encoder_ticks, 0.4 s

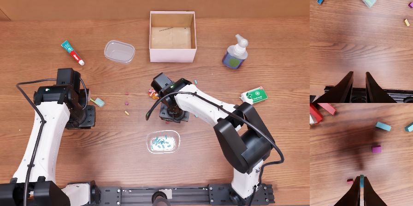R joints 37 114 74 -52 -1 48, 278 -42 29, -3 -1 -100, -19 -98 2, 4. L joints 3 82 63 -72 0 0, 230 260 140, -1 -1 -100, 4 -100 1, 19. Camera 24 31 909, 34 0 -94, -2 -100 0
2470,3344,2890,1461,2041,2589,4,2080,2980,2765,1231,2049,2046,19

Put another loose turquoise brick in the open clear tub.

2472,3283,2891,1447,2044,2591,2,2080,2980,2765,1231,2049,2046,20
